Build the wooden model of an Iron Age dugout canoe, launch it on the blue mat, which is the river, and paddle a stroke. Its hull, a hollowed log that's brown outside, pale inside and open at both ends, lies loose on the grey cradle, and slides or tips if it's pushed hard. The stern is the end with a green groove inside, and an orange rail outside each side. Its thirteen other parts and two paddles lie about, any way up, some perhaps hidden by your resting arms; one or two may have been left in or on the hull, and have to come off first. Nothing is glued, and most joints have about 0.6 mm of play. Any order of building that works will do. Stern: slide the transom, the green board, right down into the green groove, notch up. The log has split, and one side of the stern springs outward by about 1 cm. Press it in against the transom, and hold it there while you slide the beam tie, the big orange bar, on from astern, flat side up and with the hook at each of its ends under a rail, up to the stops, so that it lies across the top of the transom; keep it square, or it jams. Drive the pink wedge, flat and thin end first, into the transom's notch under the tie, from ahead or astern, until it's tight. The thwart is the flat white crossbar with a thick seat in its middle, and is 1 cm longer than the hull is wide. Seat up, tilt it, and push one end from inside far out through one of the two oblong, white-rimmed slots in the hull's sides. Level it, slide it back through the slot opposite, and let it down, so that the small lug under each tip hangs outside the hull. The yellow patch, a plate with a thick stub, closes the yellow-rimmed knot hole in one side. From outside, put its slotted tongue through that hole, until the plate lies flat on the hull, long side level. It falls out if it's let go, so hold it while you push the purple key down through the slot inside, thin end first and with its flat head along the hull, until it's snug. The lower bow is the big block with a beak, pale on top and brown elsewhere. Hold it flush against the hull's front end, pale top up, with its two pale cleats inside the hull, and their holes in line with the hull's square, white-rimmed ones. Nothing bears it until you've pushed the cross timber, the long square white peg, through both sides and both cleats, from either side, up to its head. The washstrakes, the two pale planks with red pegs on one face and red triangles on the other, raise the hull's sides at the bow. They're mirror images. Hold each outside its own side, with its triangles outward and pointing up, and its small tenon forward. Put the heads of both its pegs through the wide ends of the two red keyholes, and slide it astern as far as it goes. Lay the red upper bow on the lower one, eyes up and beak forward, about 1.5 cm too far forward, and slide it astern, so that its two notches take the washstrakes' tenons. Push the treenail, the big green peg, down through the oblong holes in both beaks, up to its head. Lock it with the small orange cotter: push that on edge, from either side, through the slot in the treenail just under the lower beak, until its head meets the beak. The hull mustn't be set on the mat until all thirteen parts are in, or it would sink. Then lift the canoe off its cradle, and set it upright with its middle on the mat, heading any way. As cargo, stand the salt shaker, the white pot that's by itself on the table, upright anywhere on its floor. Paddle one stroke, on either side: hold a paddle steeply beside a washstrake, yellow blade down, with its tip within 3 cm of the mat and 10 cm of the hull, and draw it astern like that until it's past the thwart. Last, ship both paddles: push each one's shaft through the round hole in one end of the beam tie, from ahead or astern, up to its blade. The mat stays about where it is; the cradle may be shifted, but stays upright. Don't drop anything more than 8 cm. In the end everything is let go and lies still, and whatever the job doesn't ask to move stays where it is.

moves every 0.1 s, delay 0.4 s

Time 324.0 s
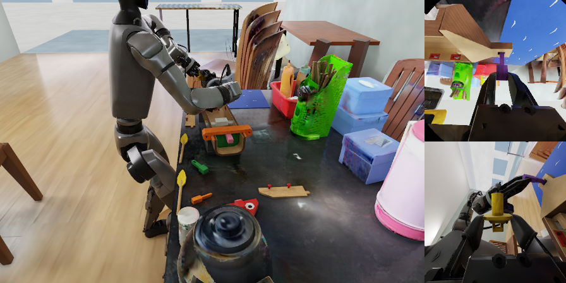C532 R490579494453489588509598517044e490574424 L496595519571569513479503598019e439542544

R501498500 L500510500
R501498500 L499507500
R501498500 L499504499
R501498500 L499502499
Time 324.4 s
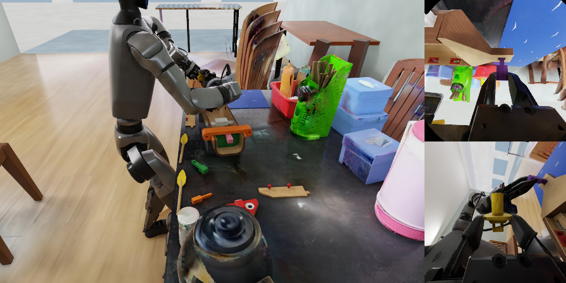C532 R490579494453489588509598517044e490574424 L496598519571570513479503598019e440544543

R501498500 L499502499
R501498500 L499502499
L499502499
hold
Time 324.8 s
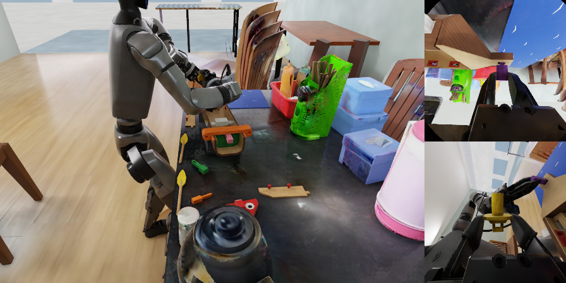C532 R490579494453489588509598517044e490574424 L496599519571569513479503598019e441545543

hold
hold
hold
hold
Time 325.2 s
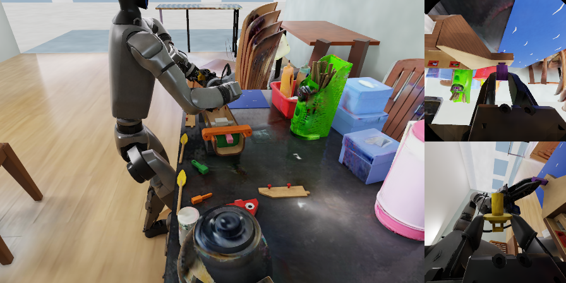C532 R490578494453489588509598517044e490574424 L496599519571569513479503598019e441545543

R499500501 L500501500500500500514
R498500501 L500500500500500500514
R498499501 L493493499500500500512
L486486498
L481481495
L480479494
L483488499496497506500
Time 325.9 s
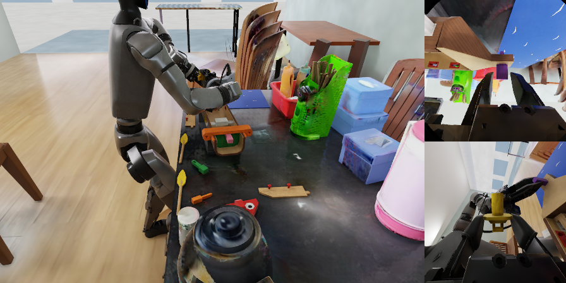C532 R490579494453489588509598517044e490574424 L495600519571570513479503598031e440545543

L485497505492492511500
L487502506488489515500
L489500504486489515500
L492494498483491514500
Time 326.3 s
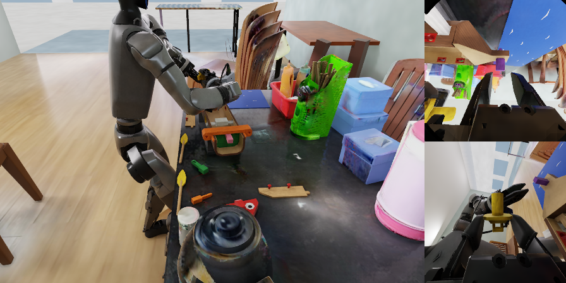C532 R490578494453489588509598517044e489574424 L490594519571570514478503598032e435541544

L494491494481491513500
L496486487479493510500
L498483482477494508500
L500478479477496505500
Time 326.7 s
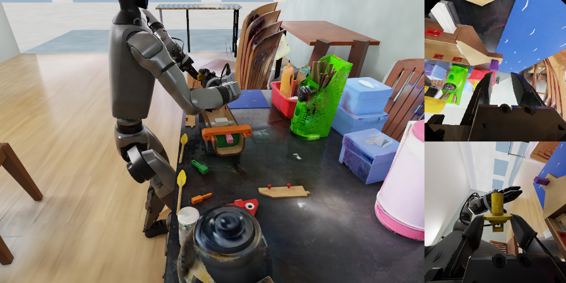C532 R490578494453488588509598518044e489575424 L486593521558580512466511594032e432536544

L502474477476496504500
L504472475476498502500
L505472476477499501500
L504479482484499500500
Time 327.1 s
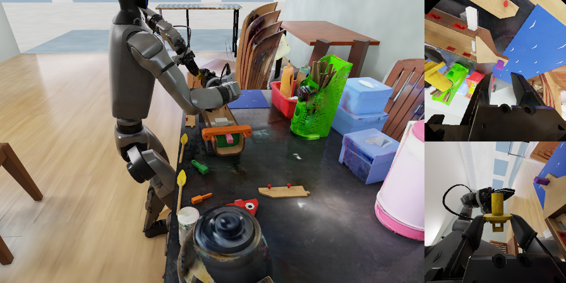C532 R490578494453488588509598518044e489575424 L485588517549587496457528586032e430532544

L504482486486499500500
L504483487488499500500
L504483489488499500500
L504485490490500499500
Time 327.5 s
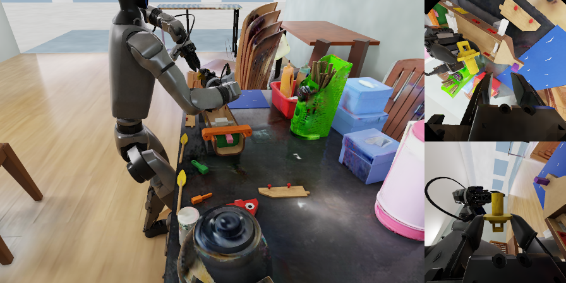C532 R490578494453488588509598518044e489575424 L486580510547585477455546577032e429530543

L504488492491500499500
L503491495494500499500
L504492495493499501500
L506493494491498502500
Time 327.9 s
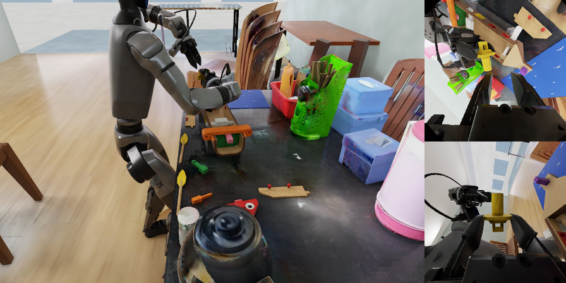C532 R490578494453488588509598518044e489575424 L487575505547581465454557568032e429529543

L508493493489497503500
L508493493489497503500
L505495496492497502500
L503496498495498501500e501505501
